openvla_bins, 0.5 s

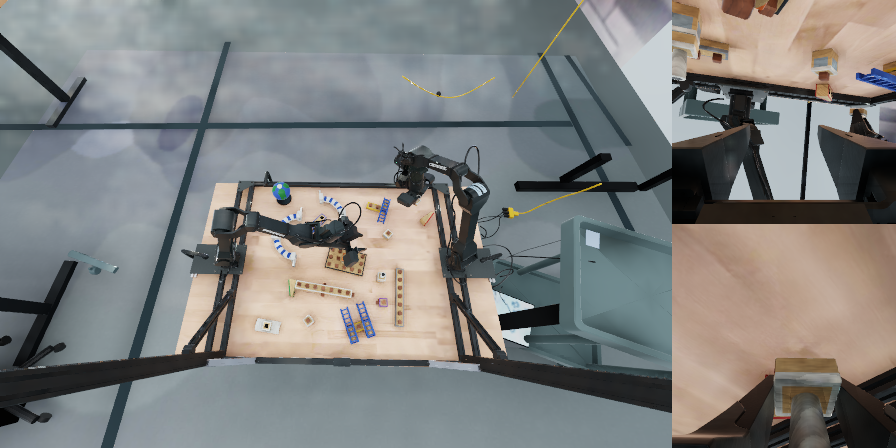R 351 -103 1115, 24 59 77, 69 -67 29, 31. L 99 71 973, 85 11 51, -19 -86 48, 54. Camera 1046, 0 -41 -91

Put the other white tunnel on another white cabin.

84 156 109 127 128 133 0 86 98 141 119 89 112 174
